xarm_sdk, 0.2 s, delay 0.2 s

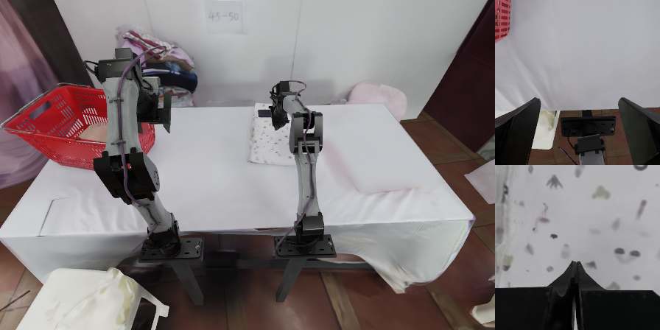R 570 -187 82, 56 9 -83, 14 -99 -1, 0. L 275 271 314, 48 -2 -87, -1 -100 1, 87. Camera -338 -4 799, 68 -4 -74, -3 -100 2
right.set_servo_cartesian([570.3, -187.3, 82.1, -179.2, -34.3, 7.8])
right.set_gripper_position(0)
left.set_servo_cartesian([275.1, 271.2, 313.9, 179.1, -29.0, 0.0])
left.set_gripper_position(850)

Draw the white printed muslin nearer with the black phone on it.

right.set_servo_cartesian([595.6, -180.1, 46.6, -179.7, -37.0, 7.4])
